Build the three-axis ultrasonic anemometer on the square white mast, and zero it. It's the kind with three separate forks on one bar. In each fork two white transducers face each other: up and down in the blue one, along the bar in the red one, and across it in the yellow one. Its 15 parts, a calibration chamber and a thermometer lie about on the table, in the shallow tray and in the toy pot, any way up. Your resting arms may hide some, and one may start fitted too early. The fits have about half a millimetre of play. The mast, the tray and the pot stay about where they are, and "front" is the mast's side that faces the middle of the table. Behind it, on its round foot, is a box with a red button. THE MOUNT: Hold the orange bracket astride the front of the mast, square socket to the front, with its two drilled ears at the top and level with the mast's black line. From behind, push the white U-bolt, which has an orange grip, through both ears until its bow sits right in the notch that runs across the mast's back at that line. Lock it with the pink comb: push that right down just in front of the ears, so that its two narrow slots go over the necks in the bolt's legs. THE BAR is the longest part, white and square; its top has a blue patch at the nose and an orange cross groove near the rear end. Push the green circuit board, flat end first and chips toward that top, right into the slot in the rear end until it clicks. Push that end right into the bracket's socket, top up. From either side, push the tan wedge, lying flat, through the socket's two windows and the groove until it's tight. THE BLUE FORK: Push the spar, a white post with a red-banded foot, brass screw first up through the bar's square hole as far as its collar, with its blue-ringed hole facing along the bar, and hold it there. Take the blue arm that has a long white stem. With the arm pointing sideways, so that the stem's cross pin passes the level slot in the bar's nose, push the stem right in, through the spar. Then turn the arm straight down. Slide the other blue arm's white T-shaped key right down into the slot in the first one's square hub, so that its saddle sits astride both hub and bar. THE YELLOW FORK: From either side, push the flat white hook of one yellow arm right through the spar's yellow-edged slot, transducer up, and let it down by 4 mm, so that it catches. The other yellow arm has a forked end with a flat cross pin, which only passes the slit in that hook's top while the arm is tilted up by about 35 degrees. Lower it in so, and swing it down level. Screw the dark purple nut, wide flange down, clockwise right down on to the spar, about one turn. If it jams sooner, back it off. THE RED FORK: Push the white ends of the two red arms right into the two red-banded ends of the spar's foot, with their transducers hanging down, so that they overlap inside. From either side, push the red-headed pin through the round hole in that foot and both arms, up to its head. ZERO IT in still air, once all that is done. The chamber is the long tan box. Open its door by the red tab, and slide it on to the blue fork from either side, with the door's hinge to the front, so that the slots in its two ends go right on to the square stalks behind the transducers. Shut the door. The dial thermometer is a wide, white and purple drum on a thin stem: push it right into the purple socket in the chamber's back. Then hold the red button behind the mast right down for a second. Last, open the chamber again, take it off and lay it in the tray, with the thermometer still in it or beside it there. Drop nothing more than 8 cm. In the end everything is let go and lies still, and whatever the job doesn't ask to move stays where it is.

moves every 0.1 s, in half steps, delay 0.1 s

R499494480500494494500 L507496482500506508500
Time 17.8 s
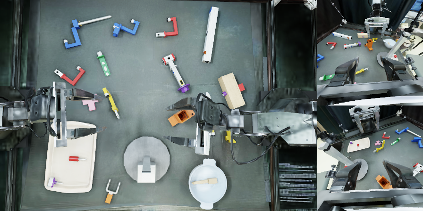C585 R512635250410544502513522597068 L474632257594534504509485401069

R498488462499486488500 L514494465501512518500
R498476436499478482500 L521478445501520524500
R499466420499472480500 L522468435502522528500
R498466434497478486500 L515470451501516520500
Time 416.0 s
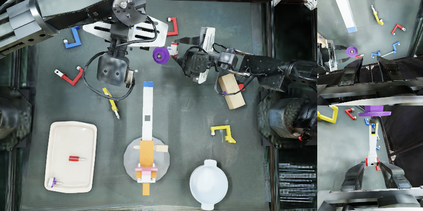C585 R520652307422552536508452587039 L492618298499600500402499520044

R421506479472502536490 L498488496
R421506479470502534490 L498488496
R422506474472500532490 L498488496
R445502481481498523490 L498488498
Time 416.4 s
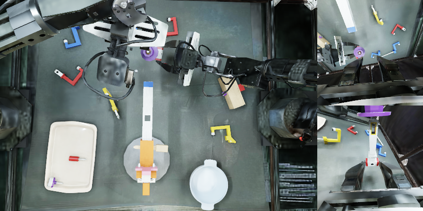C585 R507655304414542529518472594039 L492618298499600500402499520044

R453500483483498521490 L498488496
R455500487483498519490 L498488496
R455500485483498519490 L496488496
R461498486487498517490 L496488496
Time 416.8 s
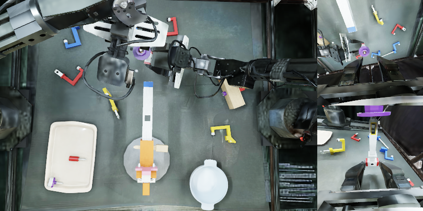C585 R500656301410536524520485597039 L492618298499600500402499520044

R467496486489498515490 L496488496
R471496488491498513490 L496488496
R473494490493498510490 L496488498
R475494489493498510490 L496488496
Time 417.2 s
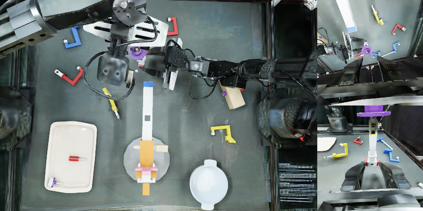C585 R496657299408532521520493598039 L492618298499600500402499520044

R477494489493498510490 L496488496
R477494491493498510490 L496488496
R482492493496500508490 L496488498
R486490493 L496488496
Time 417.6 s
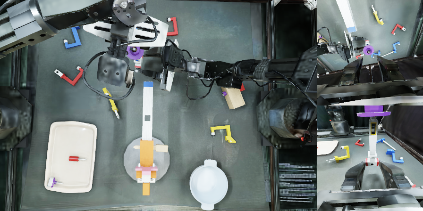C585 R493658298406530519520499598039 L492618298499600500402499520044

R490490497 L496488498
R492490498 L498488496
R492490498 L498488496
R494494496 L496488496
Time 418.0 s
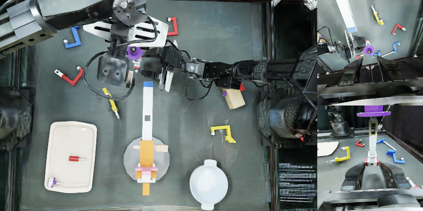C585 R492657298406529520520499598039 L492618298499600500402499520044

R494494496 L496488498
R496494498 L498488496
R496494498 L498488496
R496494500 L498488496
R496494496 L498488498
R496494498 L498488498
R496494500 L498488498
R496494498 L498488498
R496494498 L498490500
R496496496 L498490500
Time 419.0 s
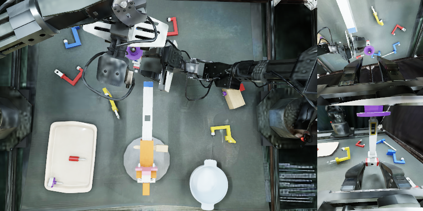C585 R492657297406528520520500598039 L492617297499600500402499521044

R496494500 L496492500
R496494498 L498490500
R496494498 L498490500
R496496498 L498492498
R496496498 L498490500
R496494496 L498492500
R496494498 L498490500
R496496498 L498492500
R496494498 L496492500
R496494498 L498506500500502496500
R496496498 L498520500500502494500
L496516500
R498496500 L494516500500500496500
L492516502502500494500
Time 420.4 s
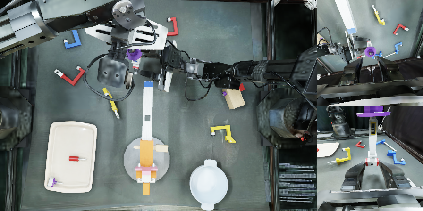C585 R492657297406528519520500598039 L493621297501600499402501522044

L494518502502500494500
L492510502
L492510502
L494508502
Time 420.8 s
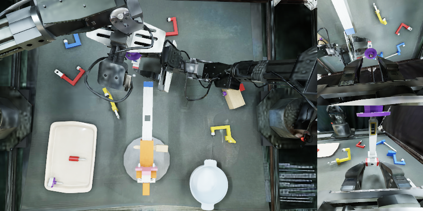C585 R492657297406527519520499598039 L493624297503600500403503522044

L494506502
L494508502
L494510500
L492510502
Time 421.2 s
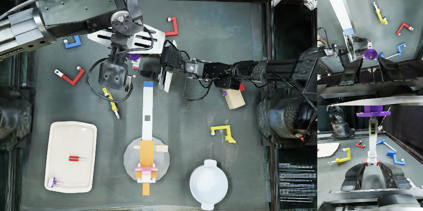C585 R492657297406527519520499598039 L493626297503600500403503522044

L494504502
L492498502
L492498502
L492498502
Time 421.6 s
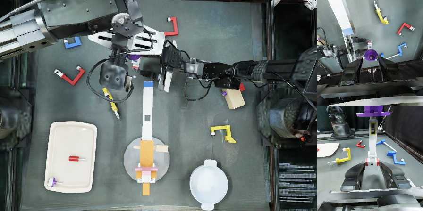C585 R492657297406527519520499598039 L493627297503600500403503522044

L494498502
L492496502
L492496502
L492496502
L494496502
L492496502
L494496502
L494496502
L494496502
L492494500500498502500
L490492499502498504500
L490494501
L494494500
L498494498
L498494498
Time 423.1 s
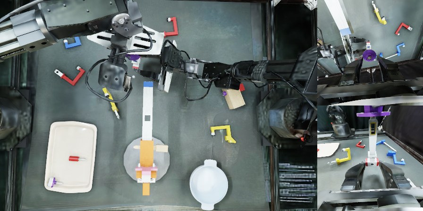C585 R492657297406527519520499598039 L492628298501600501402501522044

L498494498
L498494500
L498494500
L498494498
L498494498
L498494500
L498494500
L500494498
L498494498
L500494498
L500496498
L500496496
L500496498500500500460
L500496498500500500460
